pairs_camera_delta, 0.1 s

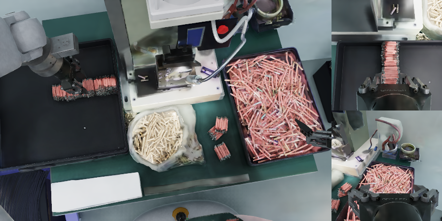R 359 -2 884, -37 -53 76, 90 -42 13, 102. L -220 -69 1004, 25 25 93, 16 94 -30, 41. Camera 1012, 0 -30 -95

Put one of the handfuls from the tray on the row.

L: position x=+6 y=-3 z=+1 rotation rx=+0.2 ry=+0.1 rz=+0.0 grip=-15
